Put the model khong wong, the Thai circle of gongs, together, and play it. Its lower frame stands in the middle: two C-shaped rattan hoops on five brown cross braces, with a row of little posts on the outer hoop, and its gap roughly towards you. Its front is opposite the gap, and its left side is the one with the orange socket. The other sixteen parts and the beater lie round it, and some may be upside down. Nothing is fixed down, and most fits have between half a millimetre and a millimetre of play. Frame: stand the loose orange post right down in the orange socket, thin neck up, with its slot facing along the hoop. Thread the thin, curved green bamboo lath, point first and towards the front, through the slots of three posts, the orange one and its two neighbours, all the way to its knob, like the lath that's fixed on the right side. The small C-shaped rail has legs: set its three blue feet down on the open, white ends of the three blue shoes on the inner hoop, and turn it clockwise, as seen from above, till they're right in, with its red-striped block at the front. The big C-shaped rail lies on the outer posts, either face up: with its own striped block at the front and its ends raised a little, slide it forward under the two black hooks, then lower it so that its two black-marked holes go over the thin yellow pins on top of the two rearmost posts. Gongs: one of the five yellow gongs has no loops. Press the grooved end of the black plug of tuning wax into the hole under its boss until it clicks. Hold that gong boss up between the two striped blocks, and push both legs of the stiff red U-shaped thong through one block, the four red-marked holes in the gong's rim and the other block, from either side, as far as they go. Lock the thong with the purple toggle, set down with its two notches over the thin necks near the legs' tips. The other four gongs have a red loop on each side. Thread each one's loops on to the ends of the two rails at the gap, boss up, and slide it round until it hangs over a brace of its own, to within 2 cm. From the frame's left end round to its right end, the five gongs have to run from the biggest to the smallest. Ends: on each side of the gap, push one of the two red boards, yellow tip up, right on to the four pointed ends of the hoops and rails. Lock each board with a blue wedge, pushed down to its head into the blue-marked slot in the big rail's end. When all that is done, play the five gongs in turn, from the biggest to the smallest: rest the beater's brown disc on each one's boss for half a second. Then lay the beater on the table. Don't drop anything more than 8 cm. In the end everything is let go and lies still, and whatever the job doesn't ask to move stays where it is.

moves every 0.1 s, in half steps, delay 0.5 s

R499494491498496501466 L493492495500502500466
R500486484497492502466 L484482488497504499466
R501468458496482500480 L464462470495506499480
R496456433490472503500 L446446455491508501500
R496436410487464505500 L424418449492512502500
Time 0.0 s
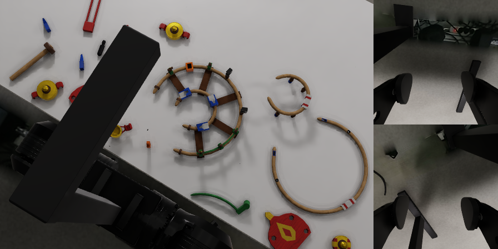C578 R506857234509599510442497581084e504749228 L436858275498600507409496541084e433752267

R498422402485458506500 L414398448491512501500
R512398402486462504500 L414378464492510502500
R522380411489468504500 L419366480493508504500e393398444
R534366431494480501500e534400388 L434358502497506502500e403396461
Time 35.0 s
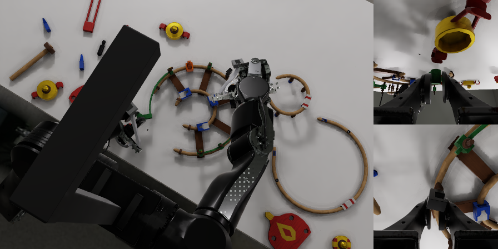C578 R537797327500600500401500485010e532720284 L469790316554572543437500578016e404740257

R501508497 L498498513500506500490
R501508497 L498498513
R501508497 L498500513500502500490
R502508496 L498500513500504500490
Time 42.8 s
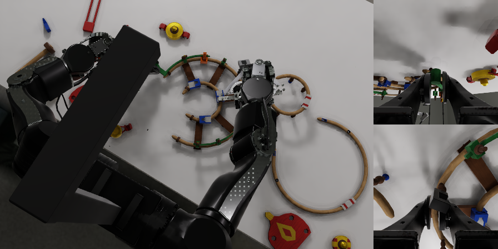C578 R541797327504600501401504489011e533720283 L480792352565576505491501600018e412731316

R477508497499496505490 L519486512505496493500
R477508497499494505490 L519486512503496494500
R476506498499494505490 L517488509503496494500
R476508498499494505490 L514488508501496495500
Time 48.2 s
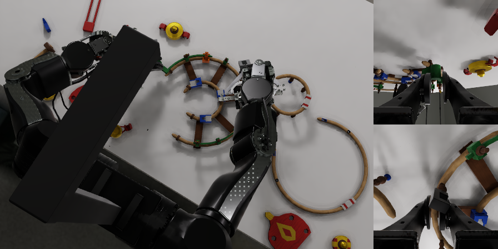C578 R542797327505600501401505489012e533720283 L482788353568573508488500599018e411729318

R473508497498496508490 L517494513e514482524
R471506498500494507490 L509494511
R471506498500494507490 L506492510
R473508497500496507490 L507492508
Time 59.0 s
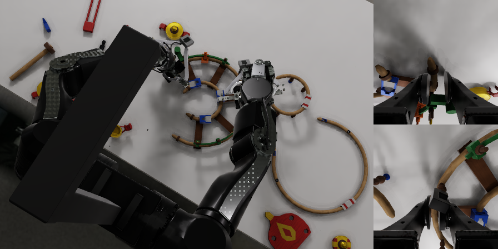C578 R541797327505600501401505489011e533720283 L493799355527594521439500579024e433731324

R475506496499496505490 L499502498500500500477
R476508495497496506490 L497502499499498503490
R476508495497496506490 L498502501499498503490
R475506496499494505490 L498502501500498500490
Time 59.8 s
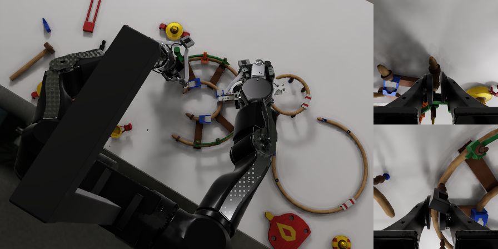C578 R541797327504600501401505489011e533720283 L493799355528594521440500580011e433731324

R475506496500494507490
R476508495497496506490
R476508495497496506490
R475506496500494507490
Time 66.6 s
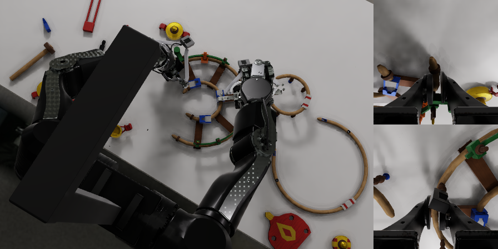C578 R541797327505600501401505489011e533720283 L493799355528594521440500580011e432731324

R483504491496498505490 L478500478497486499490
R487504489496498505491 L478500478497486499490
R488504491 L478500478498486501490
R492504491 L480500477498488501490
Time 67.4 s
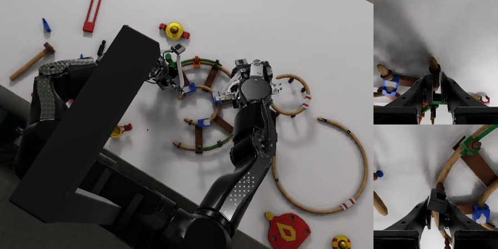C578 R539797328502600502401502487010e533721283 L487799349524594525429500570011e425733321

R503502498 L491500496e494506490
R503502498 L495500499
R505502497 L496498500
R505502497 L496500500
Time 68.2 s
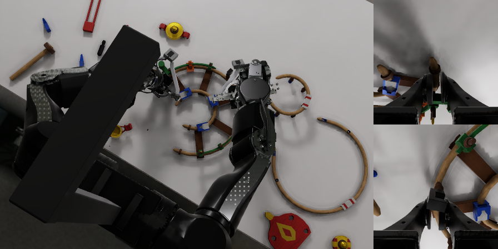C578 R537797327500600501401500485010e533721283 L484799345524593527425500566011e421735317

R502502499499500498517 L498500501500498500516
R502502499499500498517 L498498501500498500516
R503498501502498499512 L502498503502500499512
R503488512 L501498509
R504490511 L501498509
R506494506 L500498507
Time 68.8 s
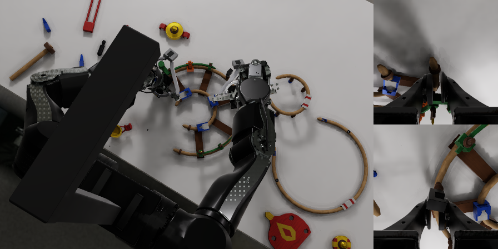C578 R537797327500600501401500488013e533721283 L484799344523594526424501565014e421735317

R503496505 L501500506
R500484504 L500486504
R499472505501498502500 L501474502502502499500
R501448506 L499444498
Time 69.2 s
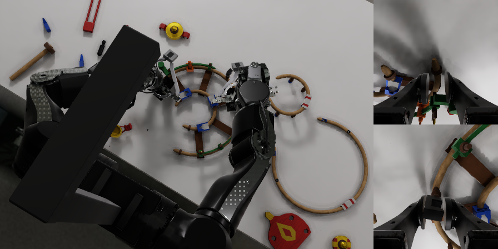C578 R536798326500600500401500487025e533722282 L484799344523594525424501565026e421735317

R504430507 L501420495
R517420509506504499509 L500400500504502495500
R527420507511508498509 L498392504506502494500e474476511
R560442504521520497505 L484376512509500492500e462470506
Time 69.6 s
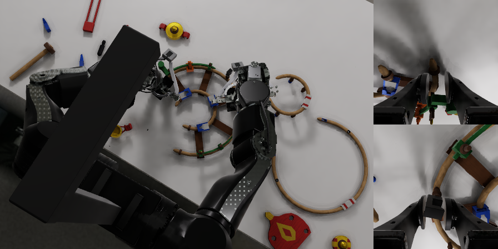C578 R537796325500600499401500486025e535721281 L482798344521595525423500564026e420734318

R592464502530530496500 L471366514512498488500
R610484494534536494500 L439380519516498488500
R612494490531536494500e553492432 L418392527521496485500
R606504487529534495500e538496438 L404424526521492488500
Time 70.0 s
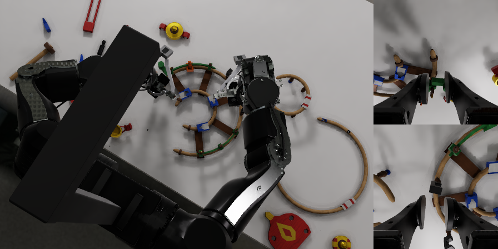C578 R538782326501600501401501488034e543719276 L480782342521595525424500565026e414728320

R606506487529534495500 L403450520520492491500e402428439
R590512487526532497500 L415472513515494494500e422432441
R578516487522528499500 L429488505510496497500
R558522489516522500500 L451498499504498500500
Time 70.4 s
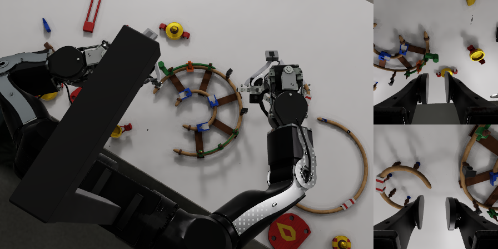C578 R557776328507597525401504511034e553717266 L470759345528590533422501562026e402719318

R547524489512518500500 L466500497503500501500
R526522494507510500500 L486500496
R512520497504506500500 L496500498e496504493
R500512500 L505496497e499514494
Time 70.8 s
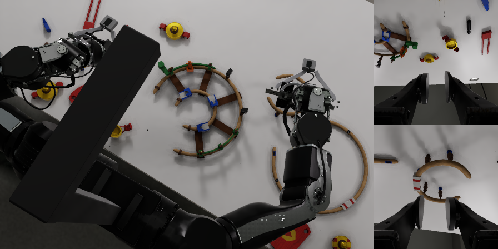C578 R575777328517589542405503531034e557717258 L454752349533583545418501558026e386706310

R496508500 L510496497
R494504501 L509498495
R494504501 L511496496
R494504501 L508496498
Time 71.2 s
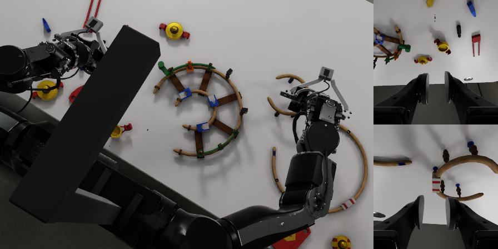C578 R582780327521586546408502539034e557718256 L449752349531583546418499558026e382698307

R494504501 L504498500
R497502502
hold
hold
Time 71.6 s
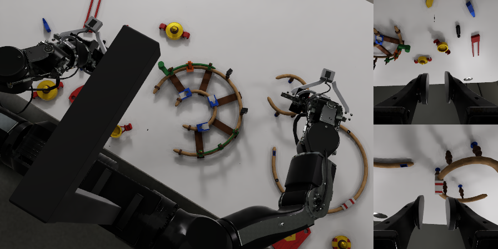C578 R582781327521586545408502540034e557719256 L449752349532583546418499558026e382699307

hold
hold
hold
R500508500
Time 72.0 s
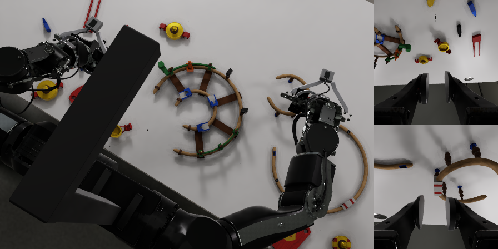C578 R582781327521586546408501540034e557719256 L450752349533582546418500558026e382699307

R499518503500498500500
R500524500
R499526498
R498524497
R498524497
R500522496
R500518496
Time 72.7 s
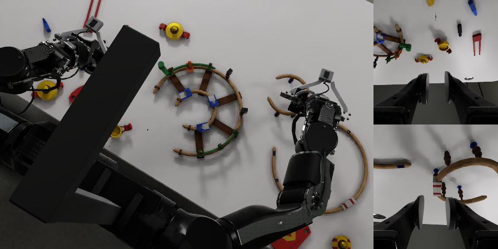C578 R582783328521586547408501539034e556720257 L450752349533582546418500558026e382700307

R499510498
R499506498
R499502498498500501466
R501502497498500501466
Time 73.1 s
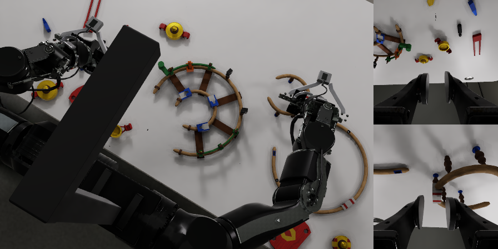C578 R582787328521586547408501540034e554721259 L450752349533582546418500558026e382700307

R502500499500500500480
R502500499499500498488
R501500497497500499488
R502500499500500500488
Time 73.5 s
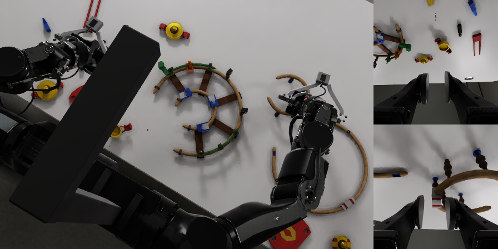C578 R581788328521586547408500540020e554721260 L450752349533582546418500558026e382700307

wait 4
R503486501
R501474502
R499448503
R498428504503498501490
R476414507504486500490
R458406511504476500490
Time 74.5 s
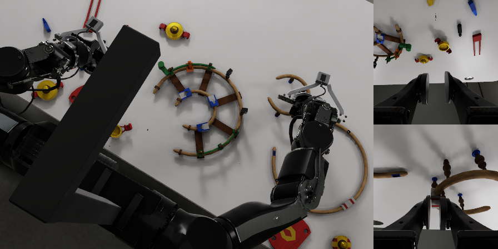C578 R581788328520586546408501540014e554721259 L450752349533582546418500558026e382700307

R428422512504464502490
R412436512503456501490
R399456510501452502490
R392468510501450502490
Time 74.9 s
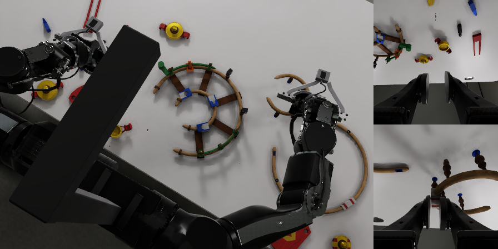C578 R578779326518588544407501536014e557718256 L450752349533582546418500558026e382700307

R390482511503450501490
R389490512503450501490
R384502512503450501490
R383510510505452501490e472526528
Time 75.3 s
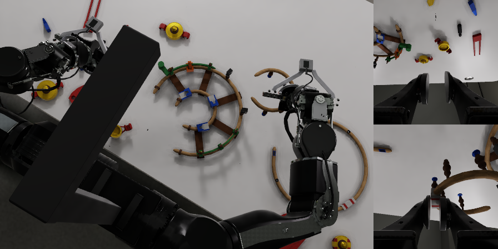C578 R562767328504588548400499509014e560716253 L450752349533582546418500558026e382700307

R392522510505456501490e468532528
R395534506504458502490
R415542505503468501490
R430546504501474502490
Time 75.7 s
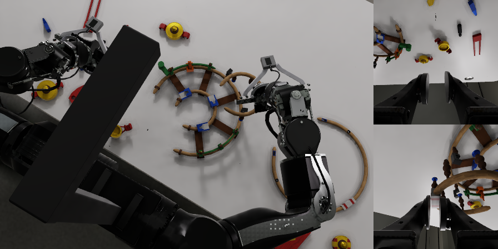C578 R541766329487588546403499476014e558717256 L450752349533582546418500558026e382700307

R456546500501484502490
R469544499501490502490
R480534498500494500490
R486524499
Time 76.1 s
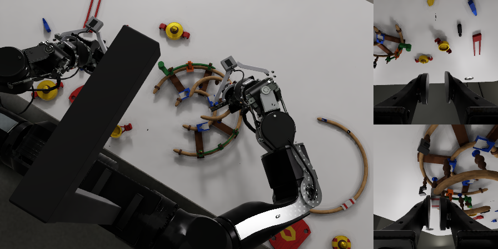C578 R523771331476587544414501450014e553721261 L450752349533582546418500558026e382700307

R489510502
R492502502
R494500501
R494498501
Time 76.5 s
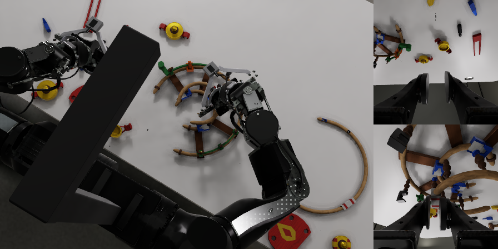C578 R517780331473587541418502443014e549724263 L450752349533582546418500558026e382700307

R496498500
R496498500
hold
hold
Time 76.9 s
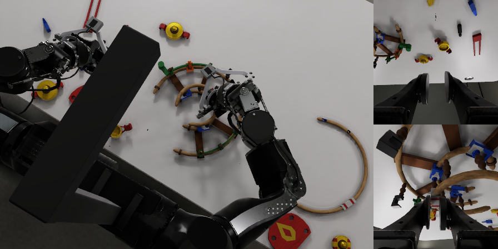C578 R517781331472587541418501442014e548725263 L450752349533582546418500558026e382700307

hold
R496500505501498502490
R494498506502498503490
R496504505
R501512502
R502516499
R501514497
R499510498500500500514
R500506500499500498506
R502502499
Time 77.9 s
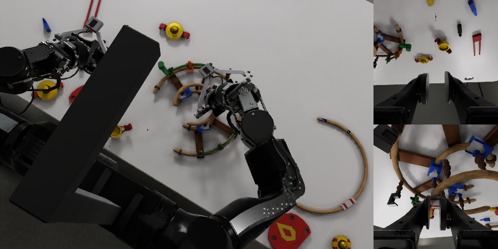C578 R515782332470586542419501441014e548726263 L450752349533582546418500558026e382700307

hold
hold
hold
hold
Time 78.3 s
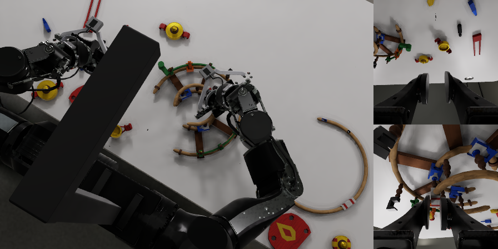C578 R515783332470586542419501441021e547726263 L450752349533582546418500558026e382700307

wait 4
R500500500500500500481
R500500500500500500481
R500500500500500500488
R500500500500500500488
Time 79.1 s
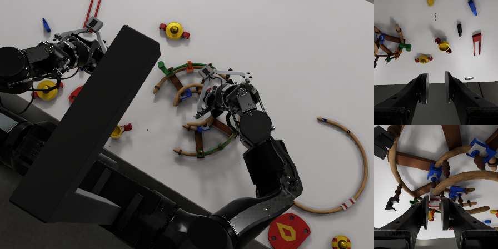C578 R515784331470586542419501441019e547726263 L450752349533582546418500558026e382700307

R500500500500500500488
hold
hold
hold
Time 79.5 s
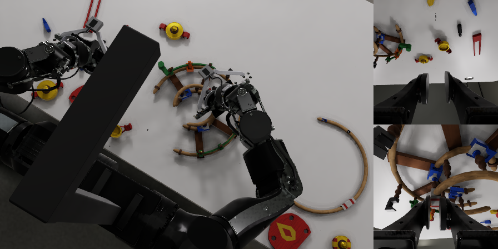C578 R515784332470586542419501441014e547726263 L450752349533582546418500558026e382700307

hold
R502500499500502500490
R503498498500504500490
R505498497500508500490
R506500494500510500490
R505502493501508502490
R506502490498508501490
R507502492498510501490
R507502492500510500490
R507502492500510500490
R505502493500510500490
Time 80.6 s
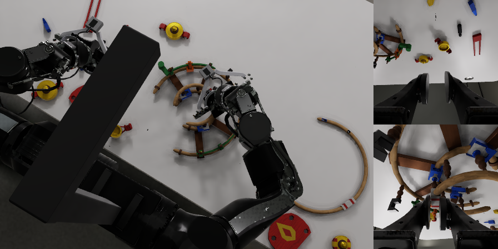C578 R516784331473586543416501445014e547727262 L450752349533582546418500558026e382700307

R505502493500510500490
R505502493500510500490
R506502494500510500490
R506502494500510500490
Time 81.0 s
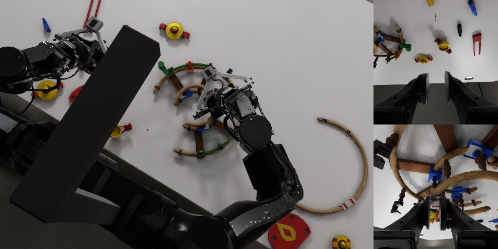C578 R516784330475586545413501450014e547727261 L450752349533582546418500558026e382700307

R505502493500510500490
R505502493500510500490
R502502492498510501490
R503502494500510500490
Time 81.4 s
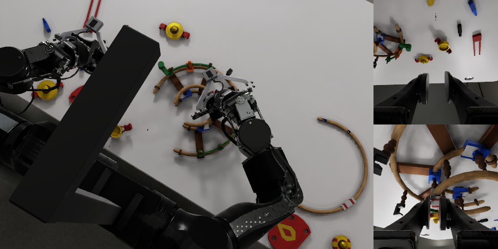C578 R517784329478586547410501456014e547728259 L450752349533582546418500558026e382700307

R503502494500510500490
R503502494500510500490
R503502494500508500490
R503502494498508501490
